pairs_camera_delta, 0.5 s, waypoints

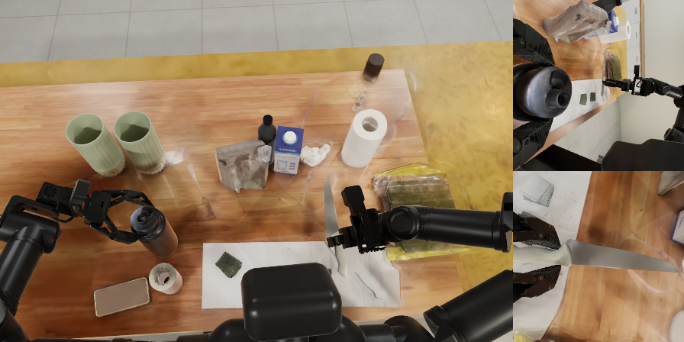R 248 212 1192, -14 27 95, 97 -16 19, 28. L -276 135 1042, 89 28 36, -11 90 -43, 74. Camera 1235, 0 -43 -90

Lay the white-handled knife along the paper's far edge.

R: position x=-61 y=-18 z=+11 rotation rx=+5.6 ry=-18.5 rz=-33.9 grip=-28 | L: position x=+0 y=+0 z=+0 rotation rx=-0.1 ry=+0.0 rz=-0.1 grip=-18
